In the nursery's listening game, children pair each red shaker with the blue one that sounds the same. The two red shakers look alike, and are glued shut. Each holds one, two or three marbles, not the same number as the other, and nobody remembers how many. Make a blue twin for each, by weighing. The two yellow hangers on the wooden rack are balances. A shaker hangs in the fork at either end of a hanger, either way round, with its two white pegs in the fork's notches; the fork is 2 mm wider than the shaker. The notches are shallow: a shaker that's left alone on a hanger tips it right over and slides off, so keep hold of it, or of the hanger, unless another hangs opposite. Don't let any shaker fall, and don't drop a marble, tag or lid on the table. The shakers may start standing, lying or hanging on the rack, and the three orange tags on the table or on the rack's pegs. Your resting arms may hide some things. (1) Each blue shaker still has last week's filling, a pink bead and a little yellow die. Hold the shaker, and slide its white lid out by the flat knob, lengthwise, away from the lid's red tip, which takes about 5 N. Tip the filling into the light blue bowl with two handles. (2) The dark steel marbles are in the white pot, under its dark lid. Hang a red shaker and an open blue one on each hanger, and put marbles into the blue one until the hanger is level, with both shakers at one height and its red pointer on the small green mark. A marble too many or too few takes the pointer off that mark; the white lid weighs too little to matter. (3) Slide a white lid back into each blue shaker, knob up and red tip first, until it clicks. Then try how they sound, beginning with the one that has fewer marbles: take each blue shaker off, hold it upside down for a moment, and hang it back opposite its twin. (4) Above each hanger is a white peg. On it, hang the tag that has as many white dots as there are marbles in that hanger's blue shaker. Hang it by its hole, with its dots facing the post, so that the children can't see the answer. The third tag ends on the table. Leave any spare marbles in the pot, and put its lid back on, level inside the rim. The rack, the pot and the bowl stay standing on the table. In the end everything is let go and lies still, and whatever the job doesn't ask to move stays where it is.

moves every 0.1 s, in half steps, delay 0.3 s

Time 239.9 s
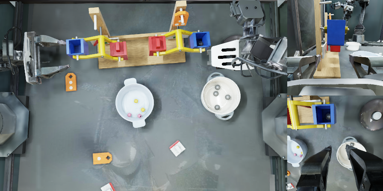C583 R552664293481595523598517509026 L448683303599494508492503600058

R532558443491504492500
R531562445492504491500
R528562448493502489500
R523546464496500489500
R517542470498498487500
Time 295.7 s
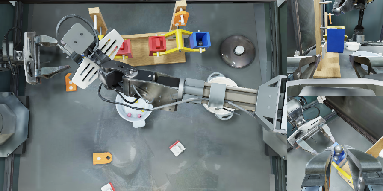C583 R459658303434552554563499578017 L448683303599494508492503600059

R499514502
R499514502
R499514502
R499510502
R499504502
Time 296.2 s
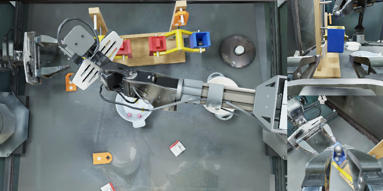C583 R459660303433551554562499578017 L448683303599494508492503600059

hold
hold
hold
hold
R497502503
R496506502
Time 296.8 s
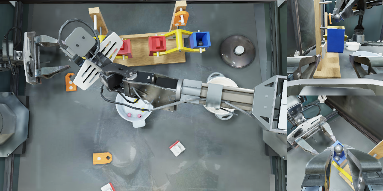C583 R459662303433551554562499578017 L448683303599494508492503600059

R495508503
R493506502
R493500502
R495494503
R494490500
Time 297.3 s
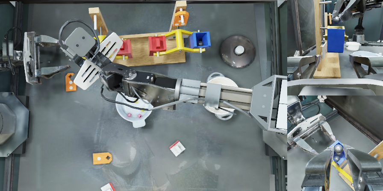C583 R458663304433551554562499578017 L448683303599494508492503600059

R494488500
R494488500
R494488500
R494488500
R497492500
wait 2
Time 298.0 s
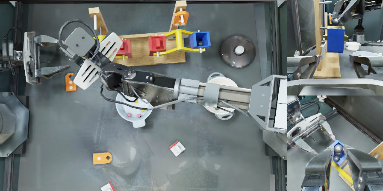C583 R458664304433551554562499578017 L448683303599494508492503600059

hold
R500498500500500500514
R500498500500500500509
R500498500500500500506
hold
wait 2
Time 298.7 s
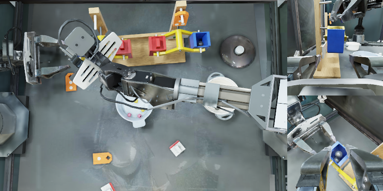C583 R458663304433551554562499578026 L448683303599494508492503600059

hold
hold
R500486500
R500474500
R500464500
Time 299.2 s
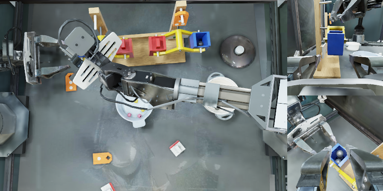C583 R458663304433551554562499578026 L448683303599494508492503600059

R500458500
R501464498
R501472498
R501480498
R501478498
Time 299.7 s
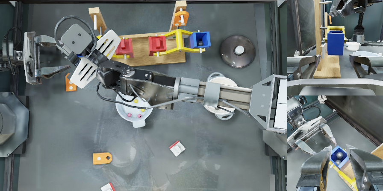C583 R457660304434552554562499578026 L448683303599494508492503600059

R501478498
R501478498
R501478498
R503480500
R503480500
R503482500
R503482500
R503482500
R503486500
R501494498
hold
